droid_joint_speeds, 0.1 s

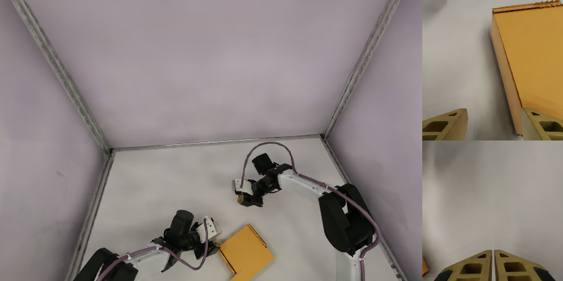R joints 21 118 83 -39 -36 -63, 373 -57 68, 0 63 -78, 100 -3 -1, 0. L joints -31 89 28 16 32 25, 243 53 51, 23 -76 -60, -95 -32 4, 39. Camera -41 63 884, 68 -2 -73, -7 -100 -3

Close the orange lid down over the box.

[0.00, 0.00, 0.00, 0.00, 0.00, 0.00, 1.00, 0.00, 0.00, 0.01, -0.02, 0.00, 0.00, 0.57]
